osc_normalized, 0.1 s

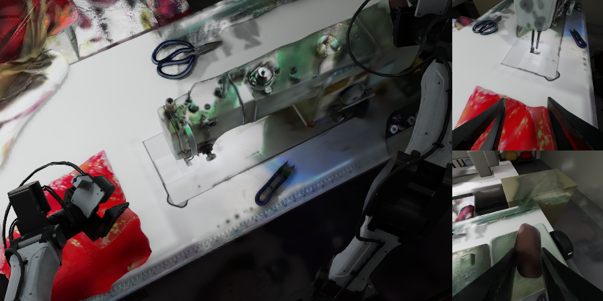R 414 -589 272, 80 -24 -55, -29 -96 -1, 37. L 373 86 91, 29 -76 -58, -93 -37 2, 60. Camera 35 -14 1053, 32 -15 -93, -43 -90 0

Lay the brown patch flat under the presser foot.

[0.000, 0.001, -0.002, 0.000, 0.000, 0.000, 0.34, 0.000, 0.000, 0.000, 0.000, 0.000, 0.000, -0.22]
